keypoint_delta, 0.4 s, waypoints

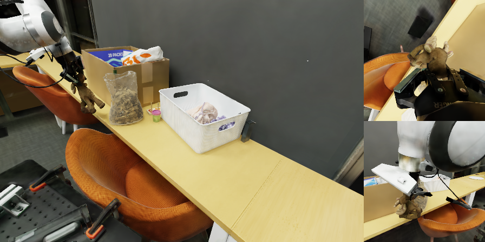R -445 324 816, 15 93 34, 10 -36 93, 39. Camera 537, 4 53 85, 100 -7 0

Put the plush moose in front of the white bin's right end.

R569494393503486536496514464
